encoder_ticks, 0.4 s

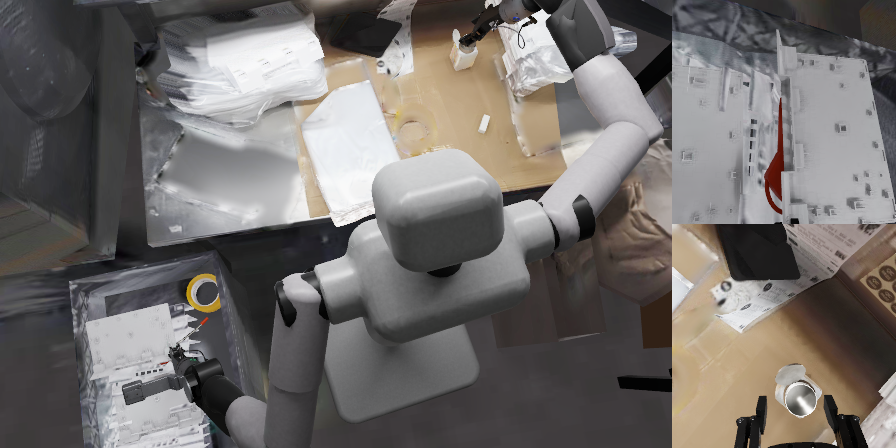R joints 55 58 -47 -79 17 59 61, 530 -335 155, 32 26 -91, 63 -78 0, 53. L joints 57 22 -28 -85 -102 5 15, 32 594 -153, 34 41 -85, 94 -6 35, 7. Camera -113 200 1357, 23 -7 -97, -30 -95 0
2676,2713,1509,1154,2245,2717,2738,53,2698,2303,1727,1076,888,2109,2215,7

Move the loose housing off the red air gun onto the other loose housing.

2676,2713,1508,1154,2245,2716,2738,54,2739,2298,1707,1017,880,2107,2263,0
